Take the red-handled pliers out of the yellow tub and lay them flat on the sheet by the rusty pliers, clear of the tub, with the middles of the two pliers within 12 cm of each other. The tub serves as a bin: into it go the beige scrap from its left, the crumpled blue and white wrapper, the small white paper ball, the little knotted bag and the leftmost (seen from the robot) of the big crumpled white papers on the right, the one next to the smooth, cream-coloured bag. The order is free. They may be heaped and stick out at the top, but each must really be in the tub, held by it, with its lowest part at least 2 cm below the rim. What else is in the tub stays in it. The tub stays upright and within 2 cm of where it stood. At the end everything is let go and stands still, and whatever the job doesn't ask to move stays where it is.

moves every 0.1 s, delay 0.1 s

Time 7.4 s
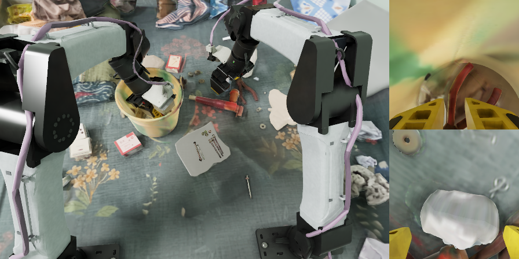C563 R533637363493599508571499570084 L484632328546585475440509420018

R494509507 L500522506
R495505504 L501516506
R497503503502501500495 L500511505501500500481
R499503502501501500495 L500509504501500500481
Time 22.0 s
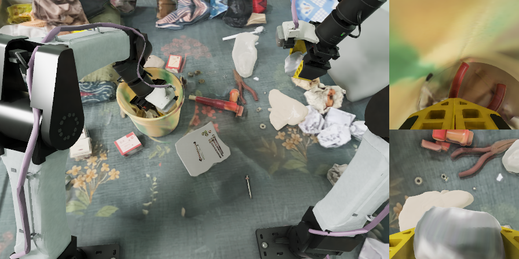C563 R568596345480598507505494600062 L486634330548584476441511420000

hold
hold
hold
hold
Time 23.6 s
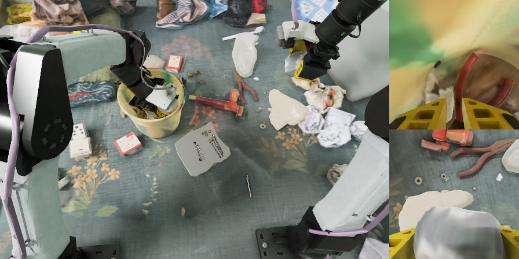C563 R568596345480598507505494600062 L485634331547587487449514415014

L498521499
L499519499
L499518499
L497517497497500503500
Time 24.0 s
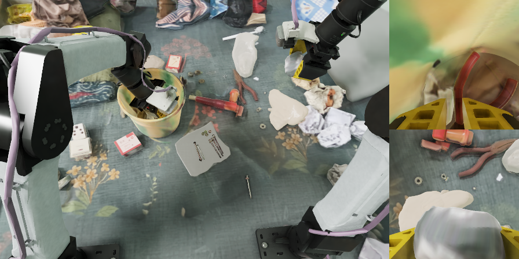C563 R568596345480598507505494600062 L485635331547587487449515415014

L495517496496502504500
L493517494495504505500
L492517493494506506500
L492517492493508506500
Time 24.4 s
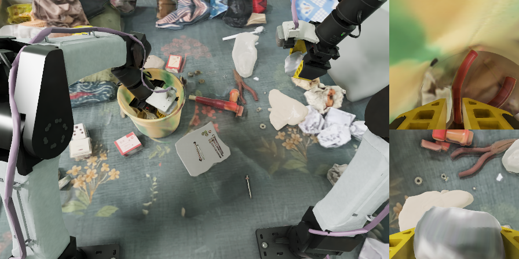C563 R568596345480598507505494600062 L484635331546588486448514416014

L492517491492508506500
L493517491493506505500
L494517491494504504500
L495517492495503504500
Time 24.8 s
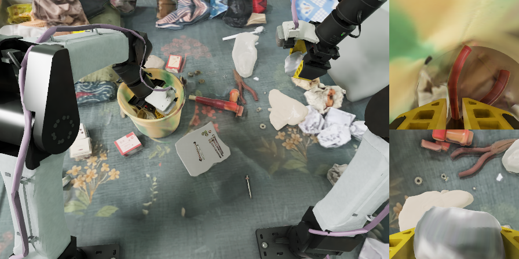C563 R568596345480598507505494600062 L483636331542589482443510419014

L496517493495502503500
L496517494495502503500
L497516494495501503500
L497516495496501503500
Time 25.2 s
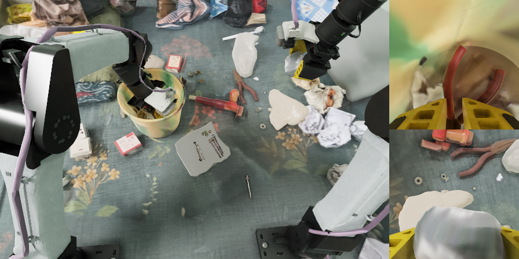C563 R568596345480598507505494600062 L483636330541589480442509419014

L497515495496501502500
L496514496497501503500
L496514496497500503500
L496514496497500503500
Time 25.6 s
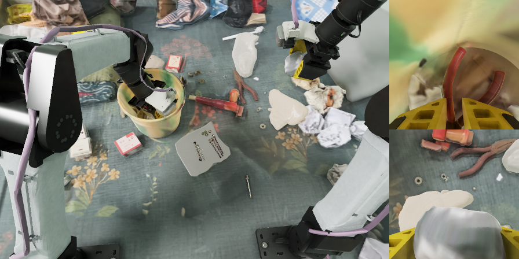C563 R568596345480598507505494600062 L483636330541589479441508420014

L496514496497500503500
L497509497498500502500
L498505498
L499501499499499501500
L501497500500499500500
L504496501501492498500
L507496503503485495500
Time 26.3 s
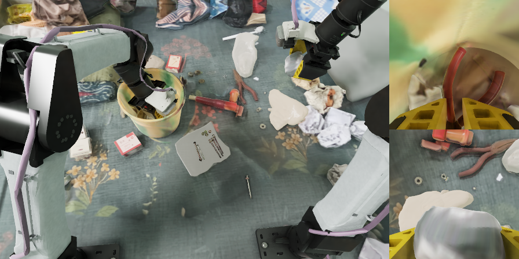C563 R568596345480598507505494600061 L483636330541589479442508419014

L507496503503485495500
L507496504502488495500
L506496504501492496500
L505496504501495497500
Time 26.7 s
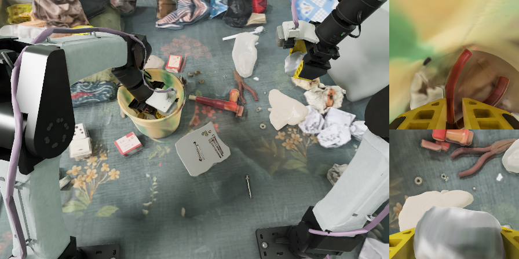C563 R568596345480598507505494600061 L484636330544588484450510414014

L505496504502496497500
L504496503502497497500
L504496503503498497500
L503496503502499498500
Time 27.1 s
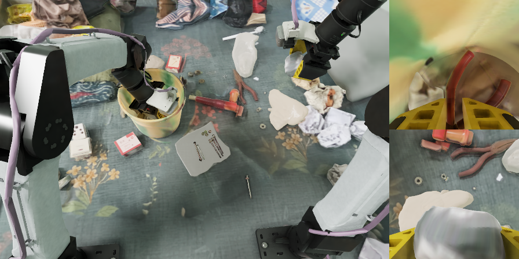C563 R568596345480598507505494600061 L484636330546588486453510412014

L502495503
L501495503
L501496503
L501496503
L501496503
L501496503
L501496503
L501496503
L501496502
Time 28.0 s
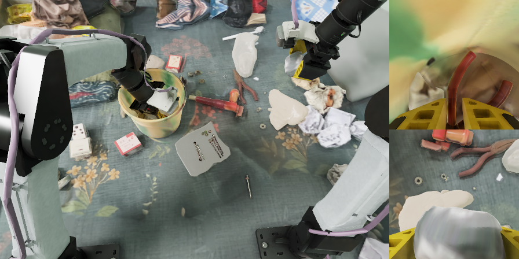C563 R568596345480598507505494600061 L485636330547587487454511412014

L500497501
L500498499
L499499498
L500499498
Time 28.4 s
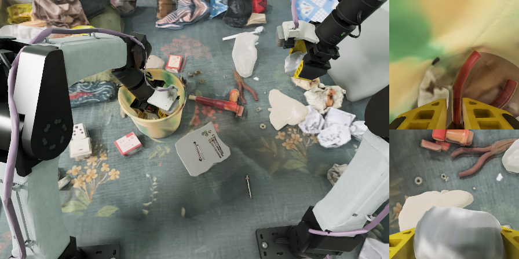C563 R568596345480598507505494600061 L485635331547587488454512412014

L499499498
L499499498
L499499498
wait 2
L499501498
L499501498
hold
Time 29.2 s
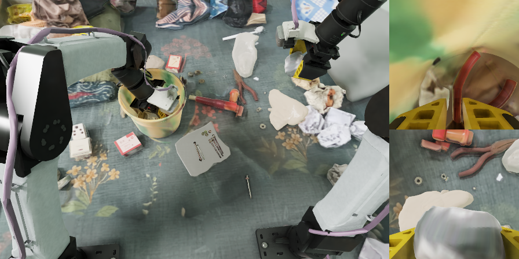C563 R568596345480598507505494600061 L485635331547587488454512412014

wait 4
L500503500
L501505500
L501508500
L501510499
L501512499
L501514499
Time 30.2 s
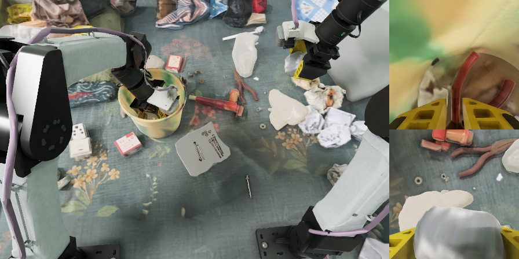C563 R568596345481598507505494600061 L485635331547587487454512412014

L501513499
L501512500
L501511499
L501511499
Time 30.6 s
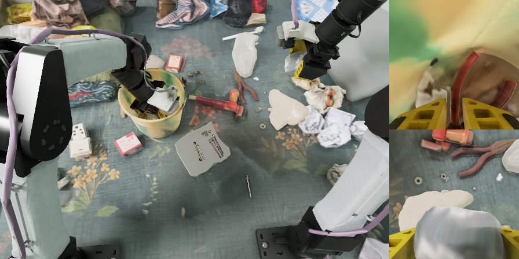C563 R568596345481598507505494600061 L485636331547587488454513412014

L501511499500500500485
L500511499500500500485
L500511499500500501496
L499512499
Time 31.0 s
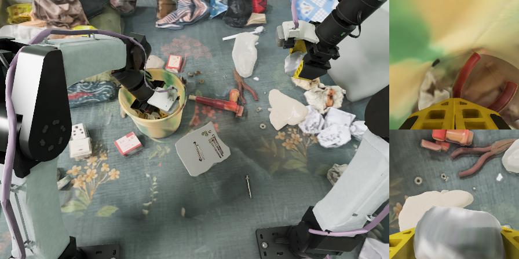C563 R568596345481598507505494600061 L486636331548587489454514412000

L498512499
L498512498
L499511498
L498511499
L498510499
L499509498
L498509499
L498509499
L498509499
L499509499
L499509498
L498509498
L498509499
L498509499
L499504499499500502515
L499499499499500502515
L499494499499500502511
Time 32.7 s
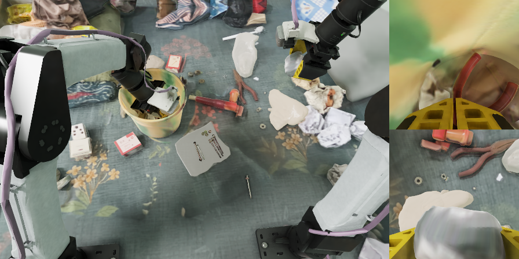C563 R568596345481598507505494600061 L486636331549587489454515412013

L499489499
L498489501499504506500
L496489502499508510500
L496492503499508509500
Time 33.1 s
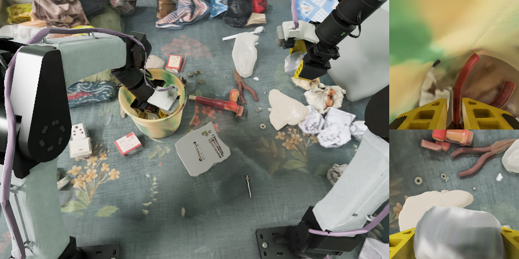C563 R568596345481598507505494600061 L486633331547587488453514413013

L494502497497505507500
L492509492495503506500
L493509493495501505500
L494508495496501504500
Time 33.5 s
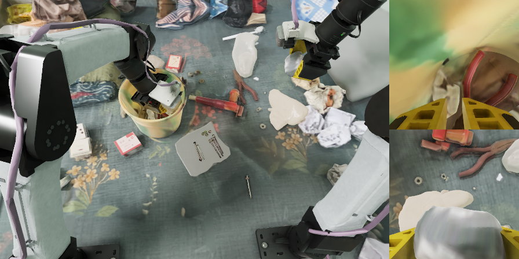C563 R568596345481598507505494600061 L486631333543589488448513416013

L495507496496501503500
L496505497497501502500
L498501500
L499498501
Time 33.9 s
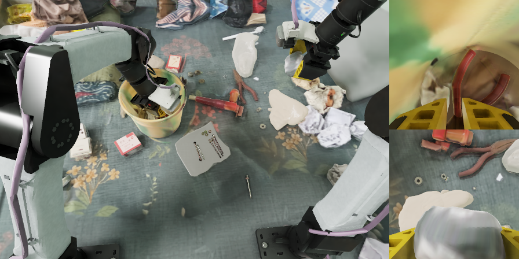C563 R568596345481598507505494600061 L485633331541590483447509416013

L500497502
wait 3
L500503501
L500506500
L500506500
L500509500
L500512500
L500512500
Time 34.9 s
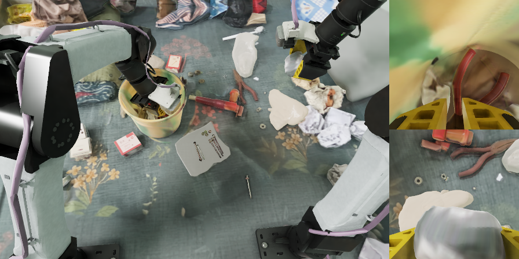C563 R568596345481598507505494600061 L485633331540590484446509416013

L500514499
L500515498
L500514498
L500512498
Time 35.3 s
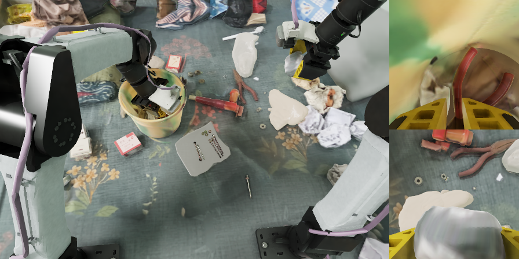C563 R568596345481598507505494600061 L485635331540590484446509416013

L500509499
L500507499
L500508499
L500508499
L500507499
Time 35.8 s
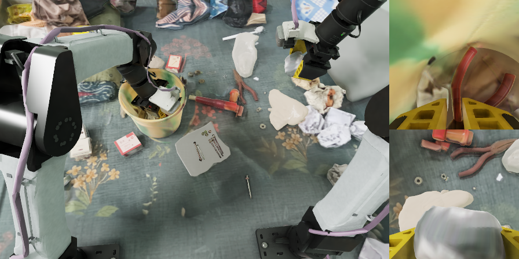C563 R568596345481598507505494600061 L485636331540590484446509416013

L500507499
L500507499
L500506499
L500506499
L500502499
L499497499
L499493500
L499488500
L499488497498500502486
L498487495495501503486
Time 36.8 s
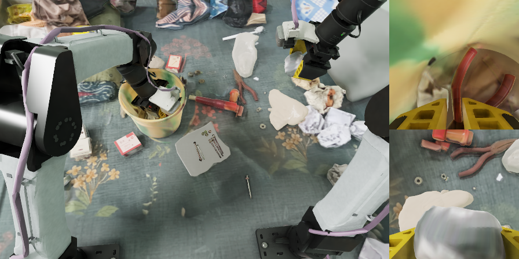C563 R568596345481598507505494600061 L485635331541590483446509416004

L497490493493502503500
L495494491491502503500
L495498490492502503500
L497498491494501502500
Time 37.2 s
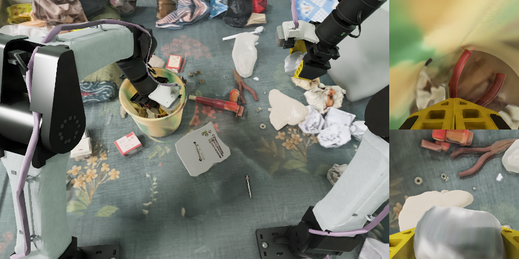C563 R568596345481598507505494600061 L484634330538590478445503417000

L498496494496501502500
L498495496
L499495498
L499495498
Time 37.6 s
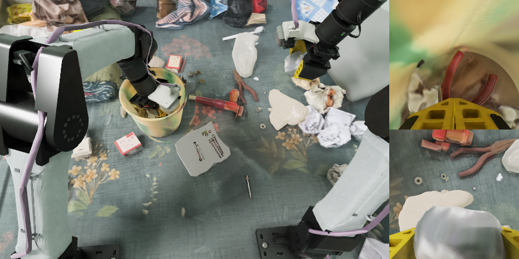C563 R568596345481598507505494600061 L484634329537590475444500417000

L499496498
L499498499
hold
hold
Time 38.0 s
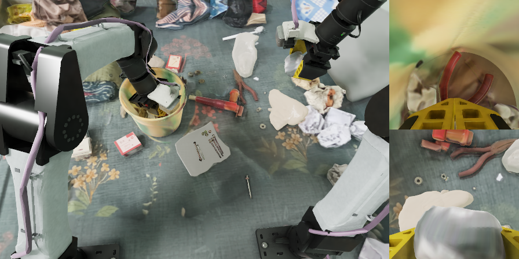C563 R568596345481598507505494600061 L483633329537589474444499417000

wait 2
L500504501
L500507501
L500510501
L500513501
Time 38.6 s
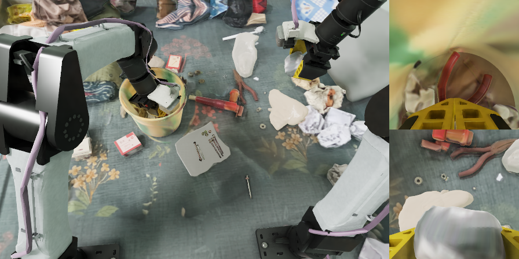C563 R568596345481598507505494600061 L483634328536589474444498417000

L500515501
L500516501
L500514501
L500510501
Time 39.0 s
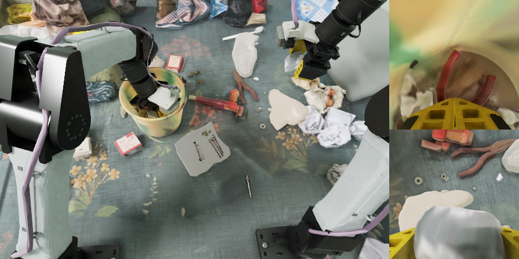C563 R568596345481598507505494600061 L483637329536589473444498417000

L498507499499501501500
L497506498497502503500
L495506496496503505500
L494506495495504506500
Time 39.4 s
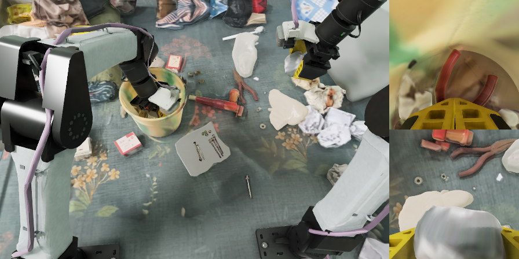C563 R568596345481598507505494600061 L483637329535589471443496418000

L492506494496504507500
L491506493495504508500
L490506492494504509500
L490506492494504509500
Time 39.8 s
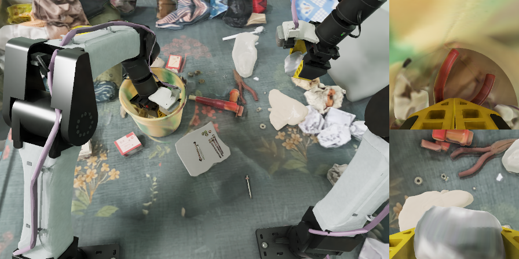C563 R568596345481598507505494600061 L482637328531590468441492420000

L491506492495503507500
L493506493496502505500
L494506494497502504500
L495506495498501503500
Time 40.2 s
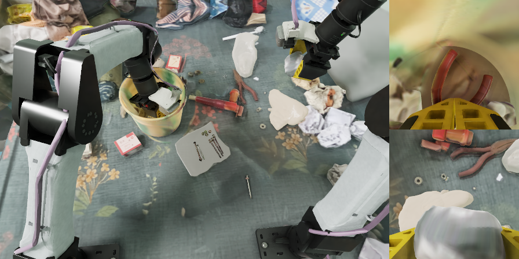C563 R568596345481598507505494600061 L481637327526590465440487421000

L495501496498501503500
L496497496498501503500
L497492497499501502515
L499488499500500501515
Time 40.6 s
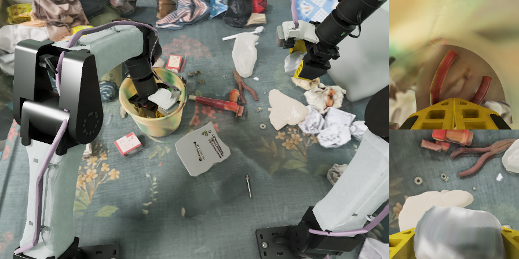C563 R568596345481598507505494600061 L480637327524590463439484422002

L502488502502500498511
L505488506506499494500
L506489507507499493500
L508488509509499492500
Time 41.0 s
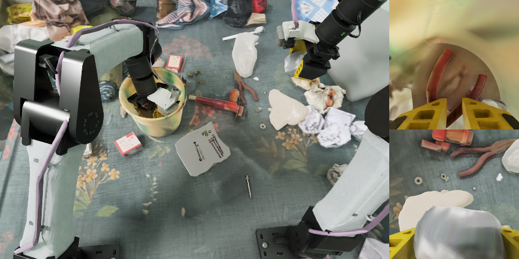C563 R568596345481598507505494600061 L479637326523590462439483423013

L512486513512499490500
L512485514512499490500
L511485514511499491500
L510486513509499492500
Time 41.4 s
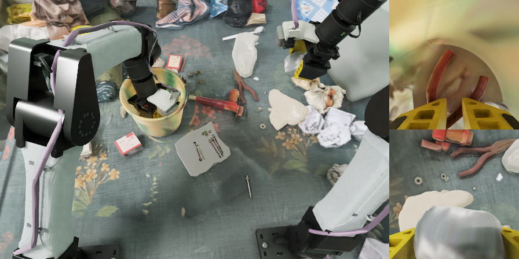C563 R568596345481598507505494600061 L480636326525590465438487422013

L509486511508499492500
L508486511508499493500
L508486510507498493500
L506486509506498494500
